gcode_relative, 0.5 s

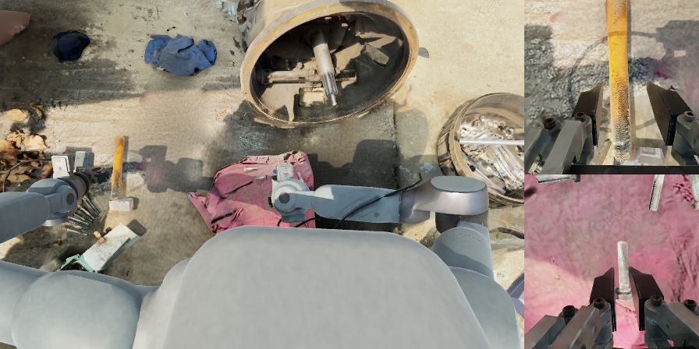R 273 -20 52, 12 3 -99, 14 -99 -1, 13. L 333 537 121, 46 3 -89, 7 -100 0, 37. Camera 95 33 1187, 22 1 -97, 5 -100 0

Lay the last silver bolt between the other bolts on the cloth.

T1 G91 G1 X50.0 Y8.2 Z0.1 A0.4 B-1.8 C19.1 S0.0
T2 G91 G1 X0.0 Y0.0 Z0.0 A0.0 B0.0 C0.0 S37.8
